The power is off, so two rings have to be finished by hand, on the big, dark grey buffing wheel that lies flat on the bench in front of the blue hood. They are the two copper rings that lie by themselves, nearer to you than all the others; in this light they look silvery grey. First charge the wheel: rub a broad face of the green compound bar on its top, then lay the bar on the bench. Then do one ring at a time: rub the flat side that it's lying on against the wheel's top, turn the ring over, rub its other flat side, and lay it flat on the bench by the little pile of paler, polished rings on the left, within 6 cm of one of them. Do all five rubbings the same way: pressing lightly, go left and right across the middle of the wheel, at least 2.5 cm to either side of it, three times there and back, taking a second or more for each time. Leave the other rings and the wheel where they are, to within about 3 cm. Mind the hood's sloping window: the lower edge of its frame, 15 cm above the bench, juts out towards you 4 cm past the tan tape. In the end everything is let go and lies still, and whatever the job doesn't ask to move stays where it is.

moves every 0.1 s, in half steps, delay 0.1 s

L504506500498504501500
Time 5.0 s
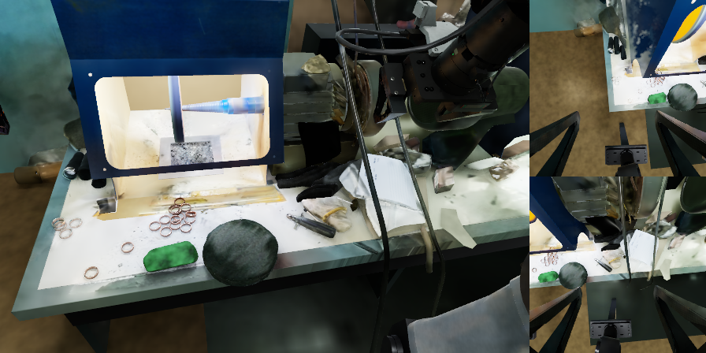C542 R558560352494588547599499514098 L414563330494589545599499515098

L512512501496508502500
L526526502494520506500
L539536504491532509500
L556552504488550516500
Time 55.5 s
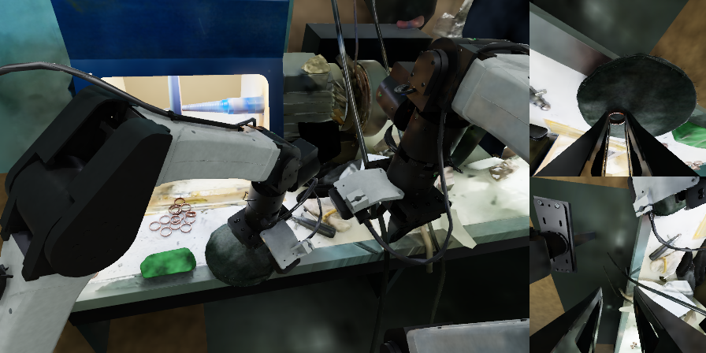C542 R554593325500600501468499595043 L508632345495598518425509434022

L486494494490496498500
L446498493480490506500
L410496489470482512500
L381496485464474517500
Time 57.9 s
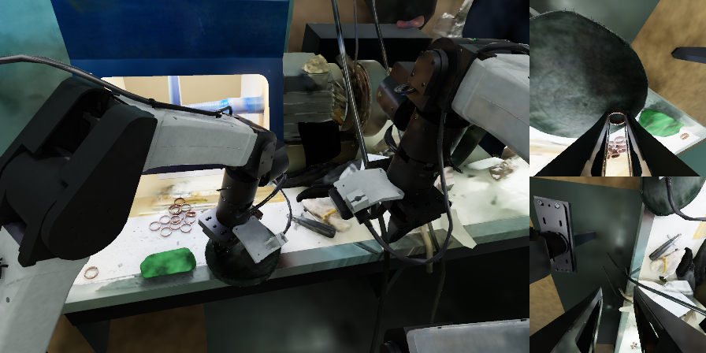C542 R554593325500600501468499595043 L492632340484599497433487426022

L627488525535524472500
L636486513530524468500
L593488500516516475500
L554490496505510484500
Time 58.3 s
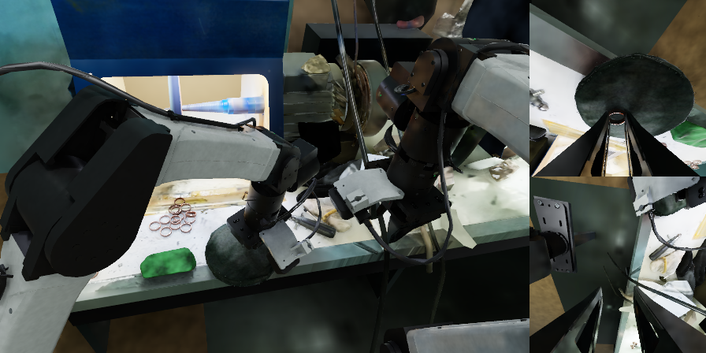C542 R554593325500600501468499595043 L508632345495598518425508434022

L484496495490496498500
L442498497480488506500
L408498490471482513500
L375496487465474519500
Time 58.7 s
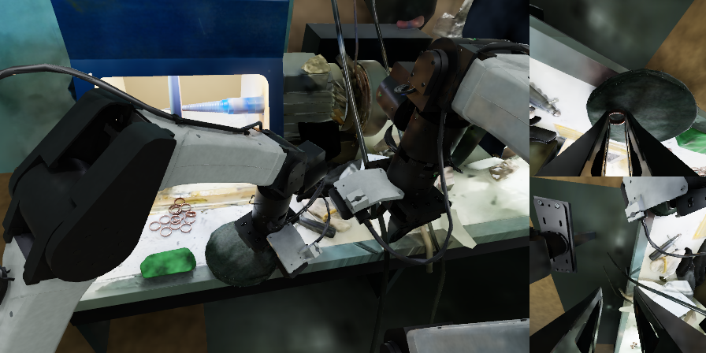C542 R554593325500600501468499595043 L508632343496599514425506434022

L390494493471476518500
L412492497478480514500
L442482502490488507500
L466472505498494501500
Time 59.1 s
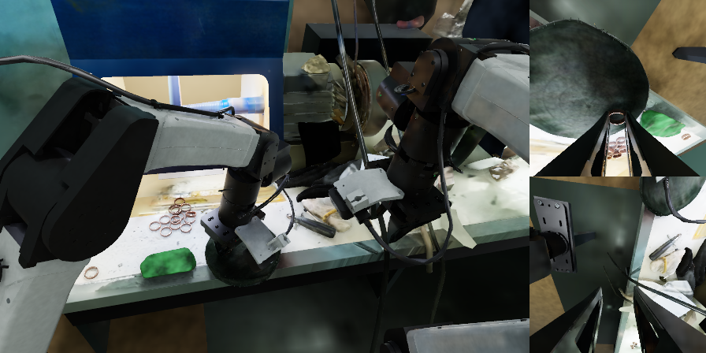C542 R554593325500600501468499595043 L491632340484599496434486426022

L441456495504490498500
L406438485505484497500
L346432476512472493500
L312426476520464491500
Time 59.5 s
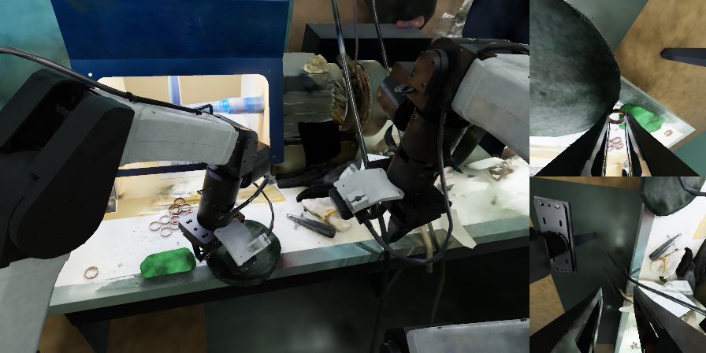C542 R554593325500600501468499595043 L479631335482598490440481422022

L279436469525458491500
L267450468526454493500
L275472487523460497500
L288486511520468499500
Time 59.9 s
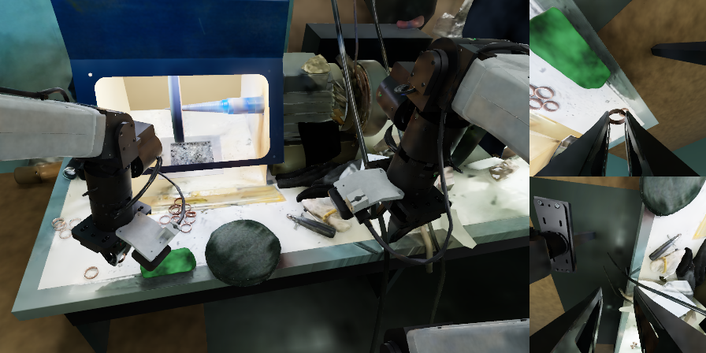C542 R554593325500600501468499595043 L442624328488599493466490406022

L330506550515482499500
L362516572512492501500
L411516579509502500500
L440500578513504500500
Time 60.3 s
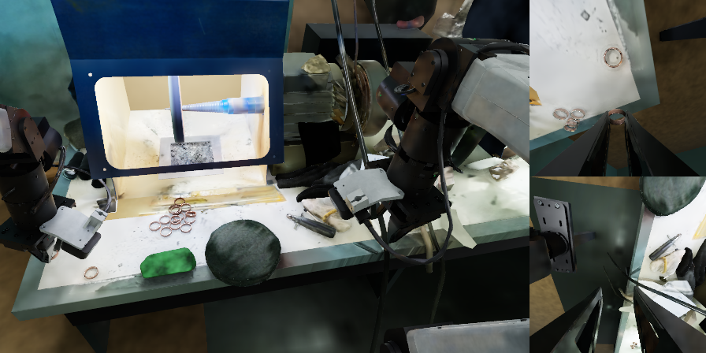C542 R554593325500600501468499595043 L415629332490599494483493402022

L463482558514504501500
L478476544514504501500
L486472533514504501500
L486472533514502501500
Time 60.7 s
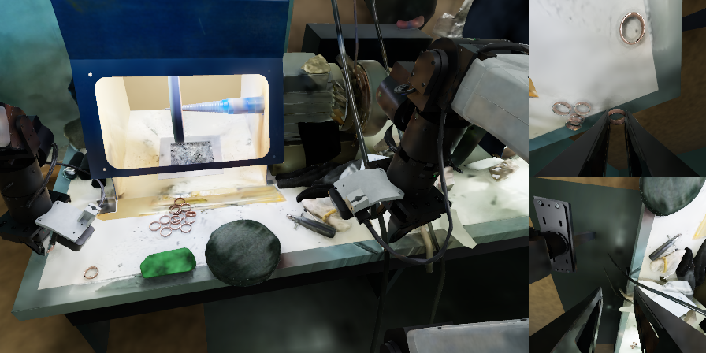C542 R554593325500600501468499595043 L411632336490599495483493402022

L486472533514502501500
L487472530514502501500
L488476524512502501500
L494482514507502501500
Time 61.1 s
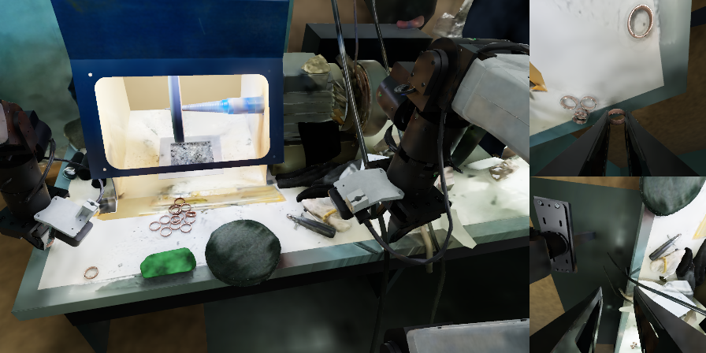C542 R554593325500600501468499595043 L409630339490599498482496402022

L497486511
L498490505
L499492503
L501492502
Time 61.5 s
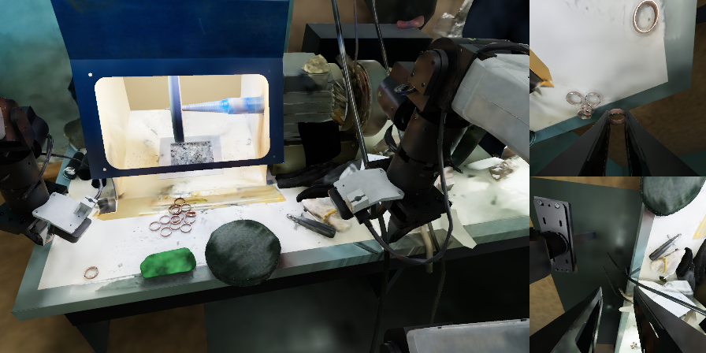C542 R554593325500600501468499595043 L409629340490599500481498402022

L498494501
L500496500
hold
hold
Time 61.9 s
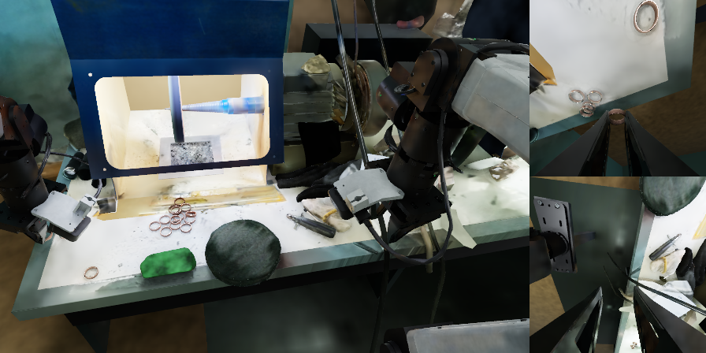C542 R554593325500600501468499595043 L409628341489599501481499402022

hold
L502504499
L501508497
L504520495
L509534491
L512546480
L516554471492498498500
L514550472491498496500
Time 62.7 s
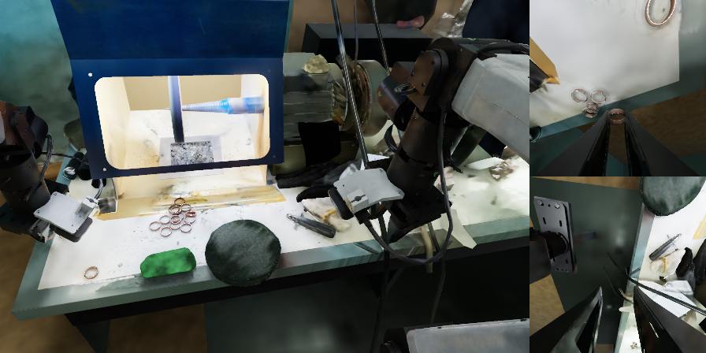C542 R554593325500600501468499595043 L408631342488599505481503402022

L513546473489498497500
L514542475489498497500
L512540476489498497500
L513538473487498498500
